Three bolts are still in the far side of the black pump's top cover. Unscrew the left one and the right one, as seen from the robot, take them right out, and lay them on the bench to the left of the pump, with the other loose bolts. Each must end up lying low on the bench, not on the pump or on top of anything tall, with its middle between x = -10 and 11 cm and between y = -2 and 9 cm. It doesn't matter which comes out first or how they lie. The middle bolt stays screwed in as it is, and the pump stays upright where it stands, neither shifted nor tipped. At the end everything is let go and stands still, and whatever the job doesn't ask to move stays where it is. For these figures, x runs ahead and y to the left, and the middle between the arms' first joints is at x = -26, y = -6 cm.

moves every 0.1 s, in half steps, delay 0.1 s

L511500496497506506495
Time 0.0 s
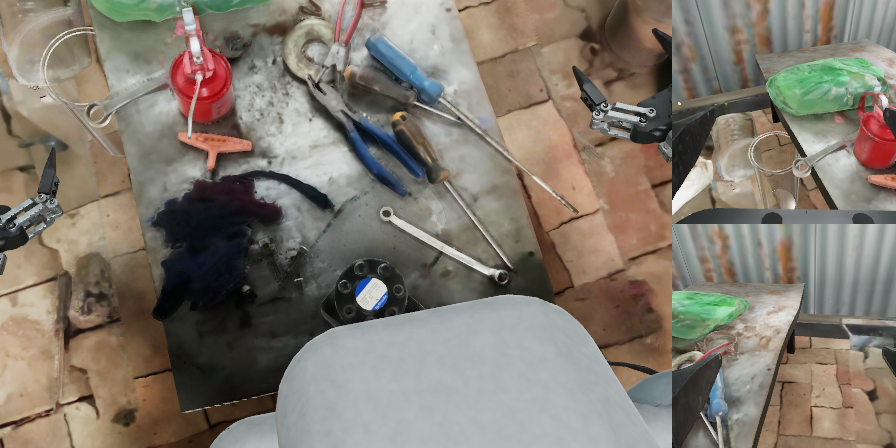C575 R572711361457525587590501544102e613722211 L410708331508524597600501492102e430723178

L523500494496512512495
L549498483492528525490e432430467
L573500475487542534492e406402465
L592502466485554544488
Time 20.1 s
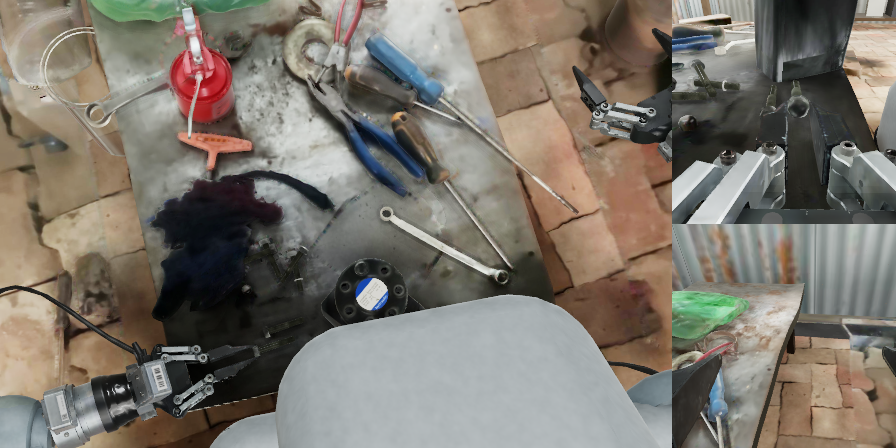C575 R572711361457525587590501544102e613722211 L473763281593512534534500406014e408706178

L500510500
L500506500
L500502498
hold
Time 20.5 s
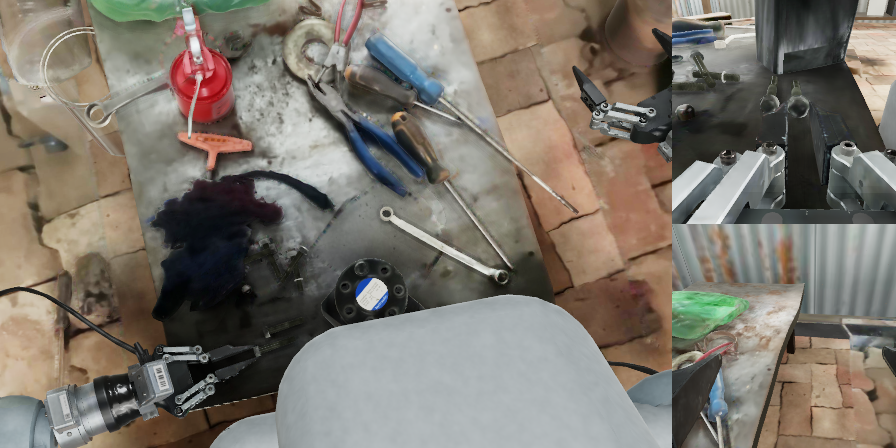C575 R572711361457525587590501544102e613722211 L473764281593512534534500406014e408708179

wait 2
L500502498500500498514
L498502498500500498512
L500502502500498500510
L500500502
hold
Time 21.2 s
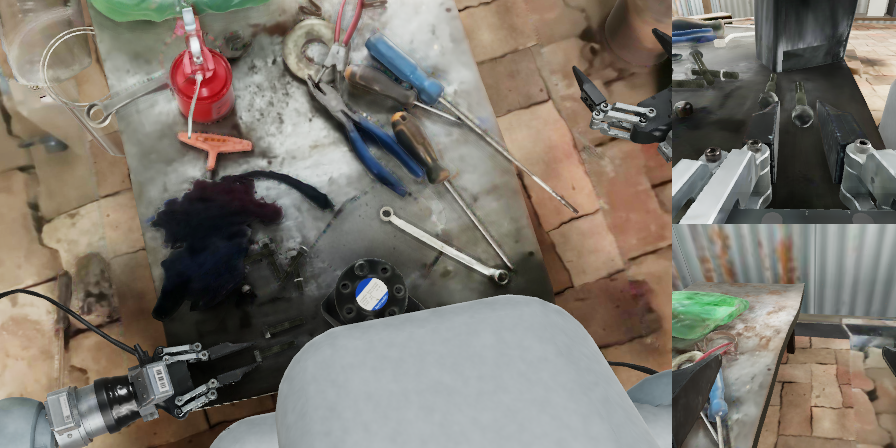C575 R572711361457525587590501544102e613722211 L473764280593511534535500406024e408707178

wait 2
L494486499
L490470498
L470442497499502506526
L452422497497502508526
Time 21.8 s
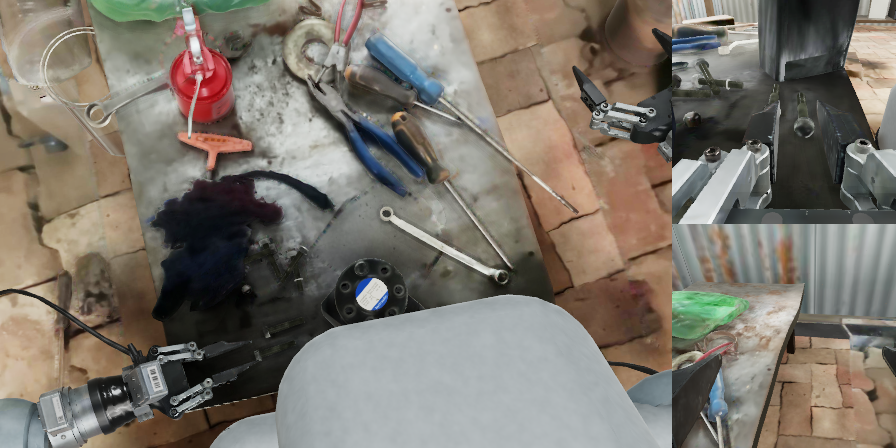C575 R572711361457525587590501544102e613722211 L470758280593512535535499406031e406702177

L438418496498502512540
L432428493496500514531e459406492
L448448498496500512540e466424499
L466470497497502508533
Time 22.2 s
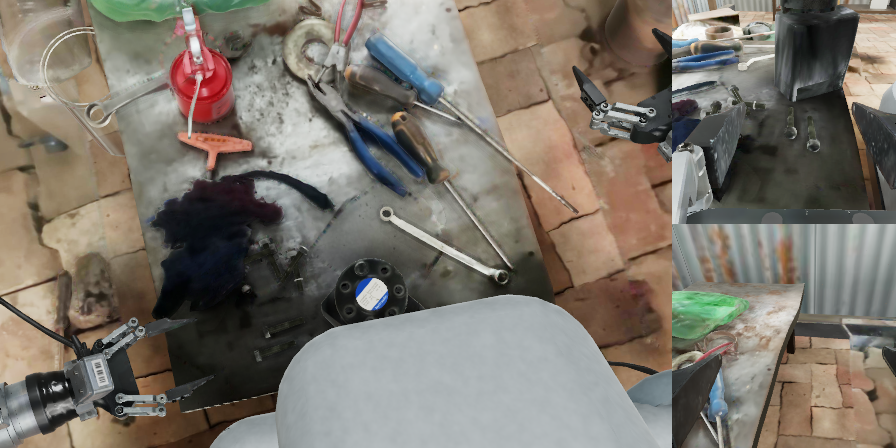C575 R572711361457525587590501544102e613722211 L457743280592520534535500406079e399688175

L485488496499502504522
L494498499500500502509
Le493490503
Le493492503
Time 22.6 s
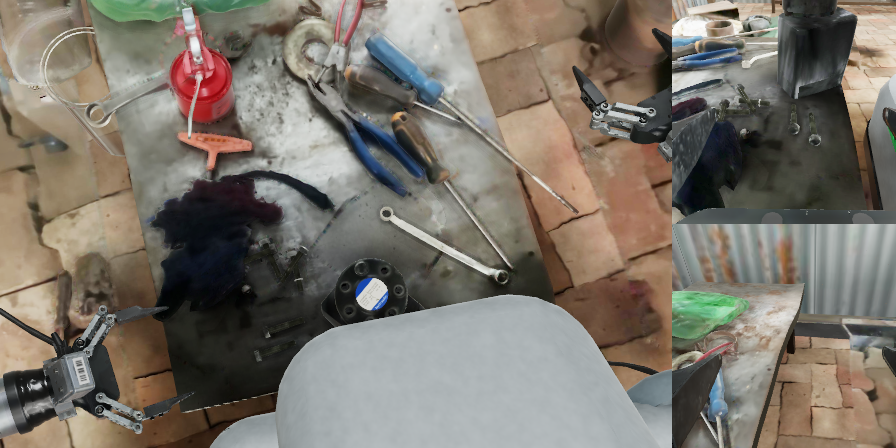C575 R572711361457525587590501544102e613722211 L455742280592521534535500406101e398684175

hold
hold
hold
hold
